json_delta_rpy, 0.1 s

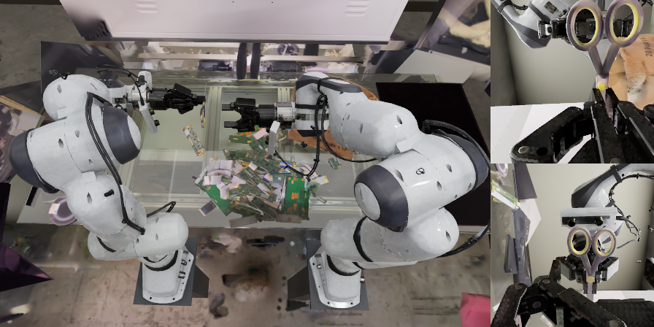R 384 107 359, -2 100 -2, 0 2 100, 88. L 451 181 353, 0 -100 -2, -1 2 -100, 9. Camera -179 24 1129, 46 1 -89, 2 -100 0

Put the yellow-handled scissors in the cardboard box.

{"right": {"position": {"x": -1.0, "y": 1.6, "z": 0.6}}, "left": {"position": {"x": -0.2, "y": -1.0, "z": 0.7}, "rotation": {"roll": -0.2, "pitch": 0.0, "yaw": 0.0}, "grip": 0.00}}
